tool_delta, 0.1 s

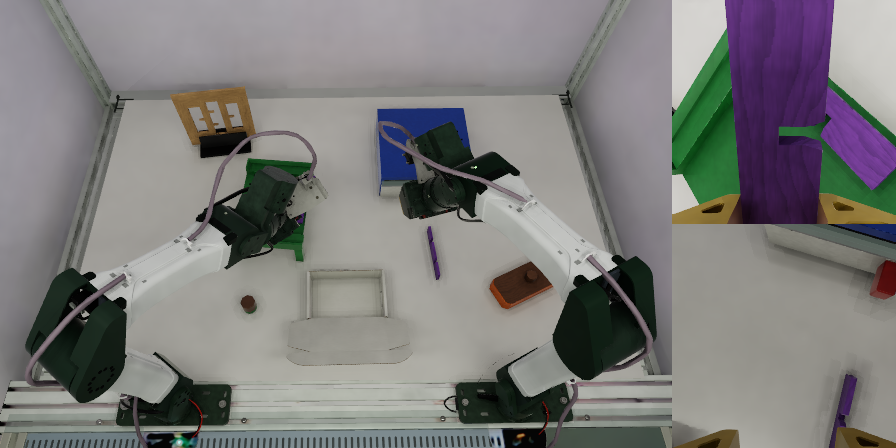R 148 794 501, -18 89 42, 95 5 30, 30. L -108 811 512, 14 69 71, 53 55 -64, 23. Camera 954, -1 87 50, 100 1 0

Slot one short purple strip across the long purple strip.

R518470491515492486501 L523483485513515509495
